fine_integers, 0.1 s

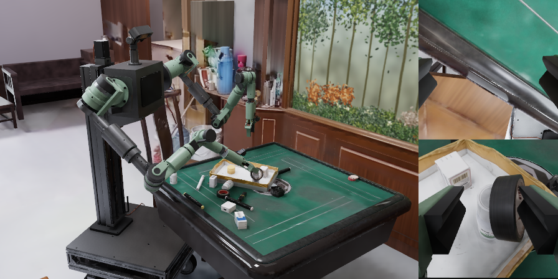R 544 8 96, 61 55 -57, 66 -75 -1, 43. L 421 437 107, 3 -4 -100, 2 -100 4, 75. Camera 936 -1678 866, -32 88 -34, 94 34 0
54426,830,9603,-23600,-8907,-12237,4255,42130,43708,10686,31046,299,431,7540

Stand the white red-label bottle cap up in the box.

52527,-1178,10141,-23290,-10039,-11598,4374,42156,43696,10713,31051,308,438,7540
